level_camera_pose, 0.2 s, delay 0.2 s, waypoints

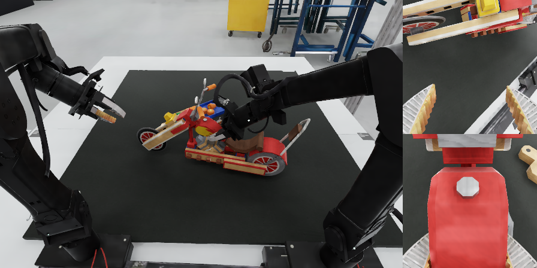R 33 421 496, -73 65 20, 24 -3 97, 42. L -233 331 458, 70 71 12, 69 -60 -41, 60. Camera 566, -1 66 76, 100 1 0
R508605374427565520524497597042 L442583365570571512569440459060

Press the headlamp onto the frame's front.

R508611372428568514522503597000 L447583370570570512568439460082
